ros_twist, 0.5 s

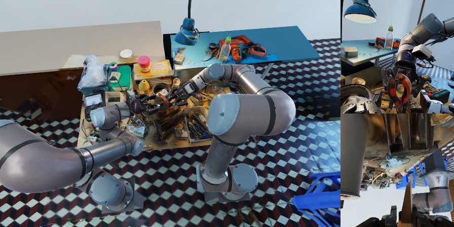R 411 0 210, -38 85 -36, -91 -40 1, 26. L 390 54 275, 44 -84 -32, -84 -51 18, 64. Camera -118 30 1006, 50 -3 -86, -8 -100 -1

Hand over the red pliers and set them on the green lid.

right_twist: {linear: {x: 0.001, y: -0.001, z: 0.001}, angular: {x: 0.02, y: 0.00, z: 0.01}}
right_gripper: {position: 0.000}
left_twist: {linear: {x: 0.005, y: -0.008, z: -0.003}, angular: {x: 0.00, y: 0.00, z: 0.00}}
left_gripper: {position: 0.064}
